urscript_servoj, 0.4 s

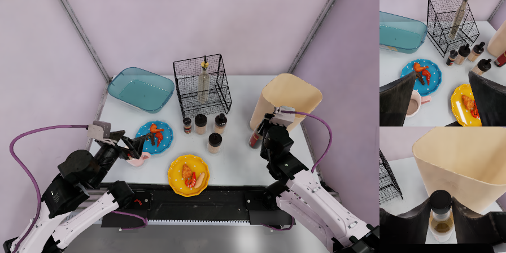R joints 27 39 26 5 46 5, 279 -294 234, 94 -32 -9, -32 -95 0, 32. L joints -46 16 46 -37 -25 -15, 167 224 310, 93 -36 -10, -34 -92 19, 86. Camera -124 8 849, 51 3 -86, 1 -100 -3
servoj([0.4695, 0.6818, 0.4512, 0.0895, 0.8013, 0.0803]) # right
rq_move(159) # right
servoj([-0.7969, 0.2839, 0.8000, -0.6505, -0.4361, -0.2577]) # left
rq_move(0) # left

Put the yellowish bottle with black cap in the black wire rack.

servoj([0.5736, 0.7638, 0.7086, -0.1192, 0.8964, 0.1081]) # right
rq_move(255) # right
